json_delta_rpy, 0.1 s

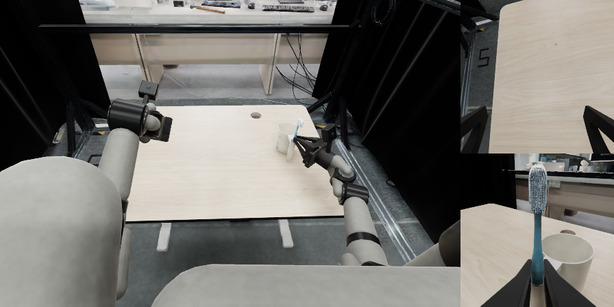R 633 -166 114, 77 64 1, 64 -77 0, 11. L 584 302 203, 72 18 -67, 1 -97 -26, 89. Base. Camera 63 61 627, 70 0 -72, 1 -100 1

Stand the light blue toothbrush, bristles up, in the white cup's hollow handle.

{"right": {"grip": 0.00}}
